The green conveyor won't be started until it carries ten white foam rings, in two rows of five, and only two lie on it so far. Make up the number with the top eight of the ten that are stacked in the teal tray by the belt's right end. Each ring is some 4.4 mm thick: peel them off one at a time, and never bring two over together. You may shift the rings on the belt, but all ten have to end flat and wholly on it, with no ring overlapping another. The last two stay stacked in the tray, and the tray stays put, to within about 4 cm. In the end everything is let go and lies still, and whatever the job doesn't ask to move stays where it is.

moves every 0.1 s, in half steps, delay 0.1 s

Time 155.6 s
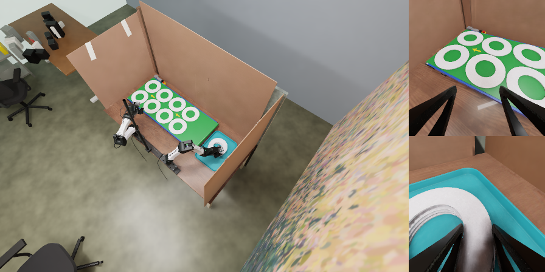C563 R543992455576560526532500405048 L330950572523554581596499473071

R491410505500500500500
R495388513500500494500
R497380520500500489500
R494382523503500486500
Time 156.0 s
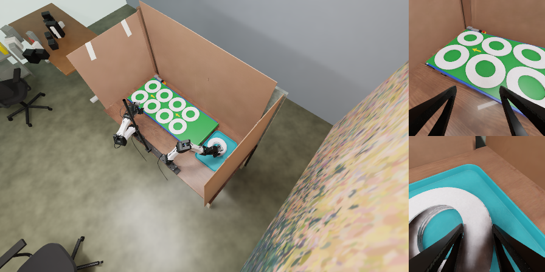C563 R539987455571566525532501405048 L330950572523554581596499473071

R497408520502500487500
R498434518502500490500
R501452513503502492500
R501458510502502493500
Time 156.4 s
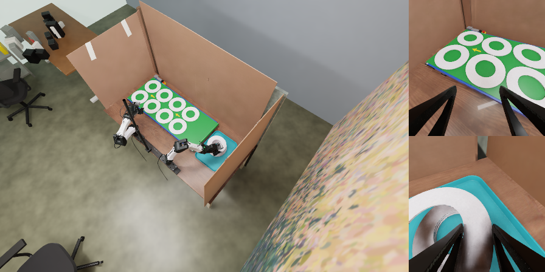C563 R539979456572564526533501406048 L330950572523554581596499473071

R501456510502502493500
R501456510500502492500
R503458509502502490500
R503468503502502493500
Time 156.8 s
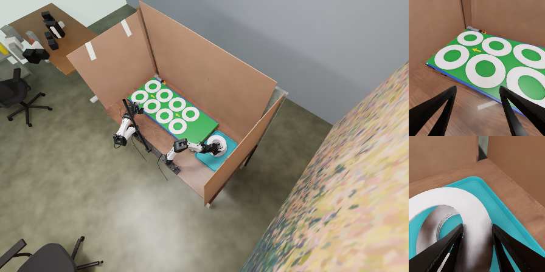C563 R539977457573563526533501406048 L330950572523554581596499473071

R501486499
hold
hold
hold
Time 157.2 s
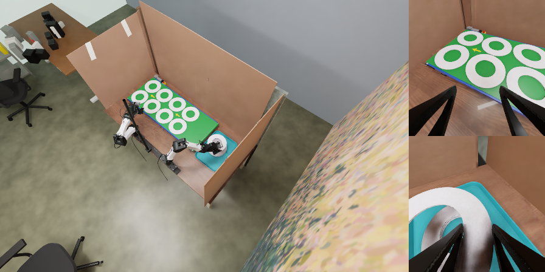C563 R539974458574562526532501405048 L330950572523554581596499473071

hold
R490502527500498500500
R478502555500494500500
R467502579500490500500
R460504583499488501500
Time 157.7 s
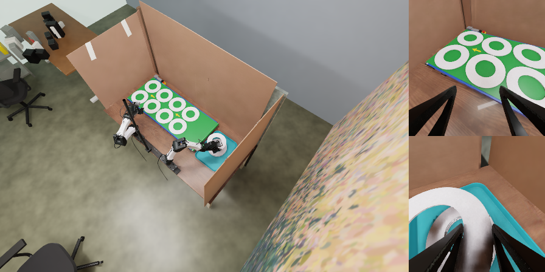C563 R538973463575561527534500406048 L330950572523554581596499473071

R457510574498488504500
R456516570498488504500
R455520568497488506500
R453520570497486506500
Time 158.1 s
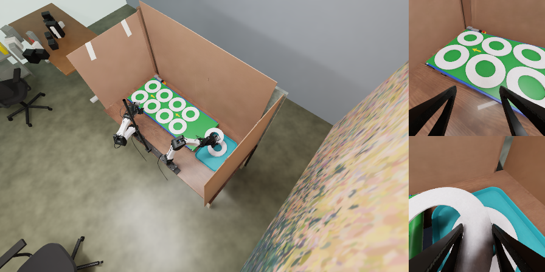C563 R534971476573559533541500409048 L330950572523554581596499473071

R455518571497486506500
R455518571497486506500
R455516571498484504500
R458516571498484504500
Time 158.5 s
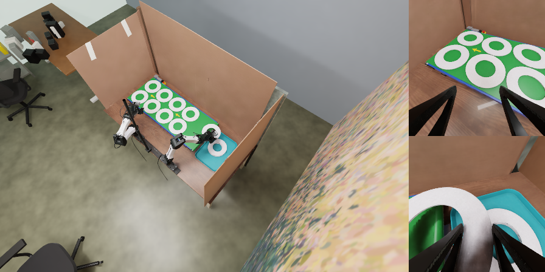C563 R527971491569560540551500414048 L330950572523554581596499473071

R462516573498484504500
R464516576498486504500
R469518577497486506500
R467528576497486506500
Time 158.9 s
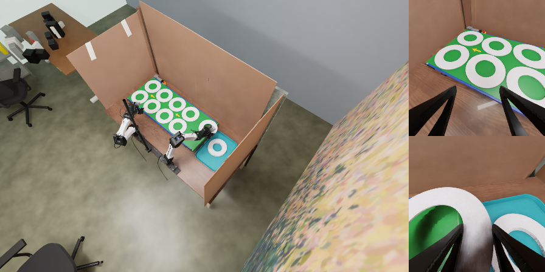C563 R521969505566559548559500419048 L330950572523554581596499473071

R469542574496488507500
R470558567493490510500
R479560548493494510500
R484566532491498508500
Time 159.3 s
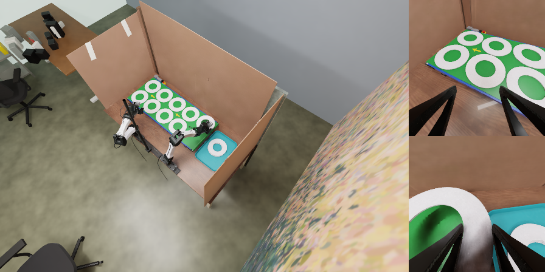C563 R516968517563557553565500424048 L330950572523554581596499473071

R491570522493502507500
R492572521493502507500
R491570520494502508500
R495560513494502508500
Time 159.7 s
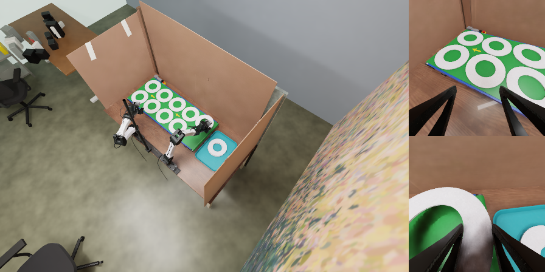C563 R514972523561558553566500425048 L330950572523554581596499473071

R500556506494502506500
R501556501494502506500
R499562499494502506500
R496562498493500507500
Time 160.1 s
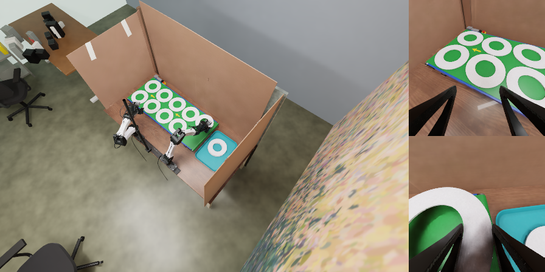C563 R514974524562558553565500424048 L330950572523554581596499473071

R493568496491500508500
R492572494491500508500
R492570494491500508500
R490570493490500510500
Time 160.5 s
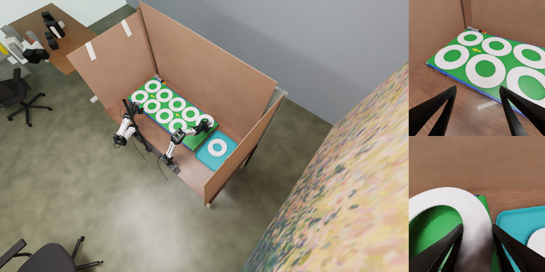C563 R515974525563556554565500424048 L330950572523554581596499473071

R489568491491500511500
R489566491491500511500
R489564491491500511500
R487566493490500510500
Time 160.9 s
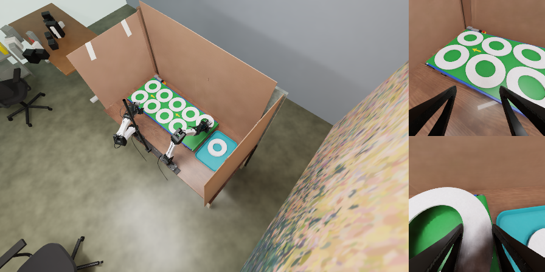C563 R515976525563557553565500424048 L330950572523554581596499473071

R489556491491500508500
R490536493494500506500
R494516494
R499504499
